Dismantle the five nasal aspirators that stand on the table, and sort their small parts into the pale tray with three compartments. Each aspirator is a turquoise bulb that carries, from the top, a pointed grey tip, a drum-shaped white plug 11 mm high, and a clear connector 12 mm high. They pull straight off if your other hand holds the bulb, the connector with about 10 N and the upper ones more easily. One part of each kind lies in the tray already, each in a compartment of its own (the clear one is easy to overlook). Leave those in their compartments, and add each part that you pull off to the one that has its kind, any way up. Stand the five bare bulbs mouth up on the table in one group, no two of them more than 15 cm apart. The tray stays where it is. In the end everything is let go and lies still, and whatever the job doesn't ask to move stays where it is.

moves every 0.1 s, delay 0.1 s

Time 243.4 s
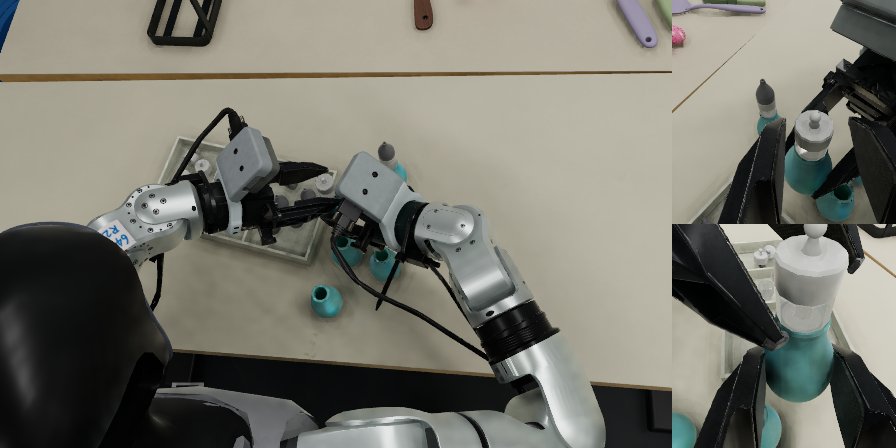C566 R467669325418536545548501588029e520652262 L471657325587540530534497406033e404657288

L503496502
L503496502
L502498501
L501499501
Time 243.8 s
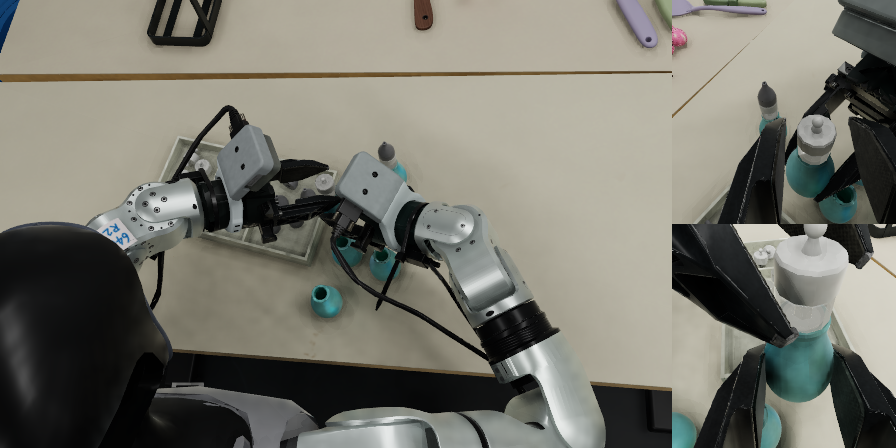C566 R467669325418536545548501588029e520652262 L472656325586540531534499406033e404657289

hold
hold
hold
hold
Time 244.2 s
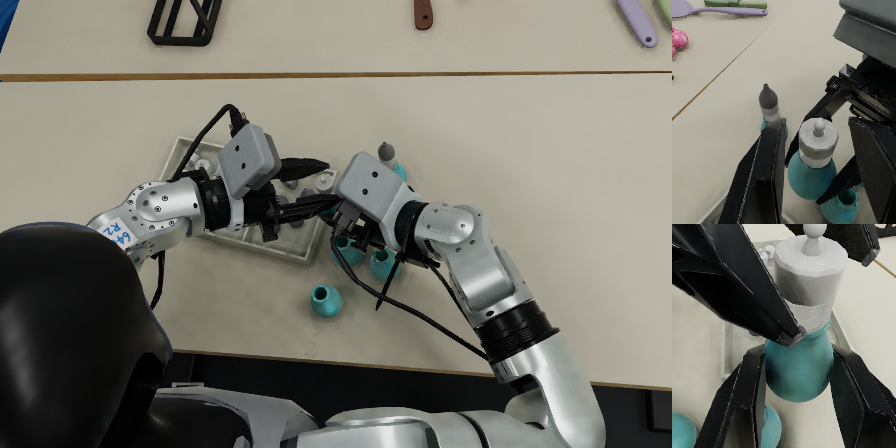C566 R467669325418536545548501588029e520652262 L472656326586540531534499406033e404657289

L500499499500500500467
L500499500500500500467
L500500500500500500481
L500500500500500499482
